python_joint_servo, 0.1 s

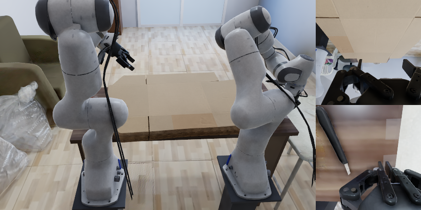R joints 24 45 -63 -133 66 134 91, 360 -645 26, 2 2 -100, 0 -100 -2, 12. L joints 0 -3 4 -131 -50 113 119, 493 176 273, 0 -70 -71, 100 1 0, 87. Camera -691 105 895, 80 -4 -60, -5 -100 0
right.servo_j([0.416, 0.790, -1.102, -2.315, 1.151, 2.334, 1.587])
right.gripper.move(0.012)
left.servo_j([0.003, -0.054, 0.062, -2.292, -0.871, 1.972, 2.082])
left.gripper.move(0.087)

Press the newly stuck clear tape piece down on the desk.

right.servo_j([0.398, 0.806, -1.105, -2.288, 1.146, 2.337, 1.602])
